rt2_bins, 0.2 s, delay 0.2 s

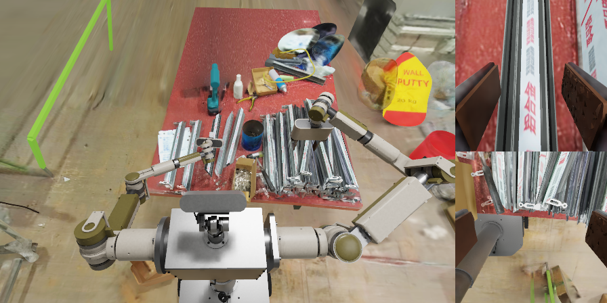R 433 -375 373, 1 0 -100, -2 -100 0, 84. L 710 55 39, 64 -7 -77, -11 -99 0, 47. Camera -173 -36 1279, 54 0 -84, -1 -100 -1

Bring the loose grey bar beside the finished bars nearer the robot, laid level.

0 128 128 128 128 128 128 0 128 128 128 128 128 128 244
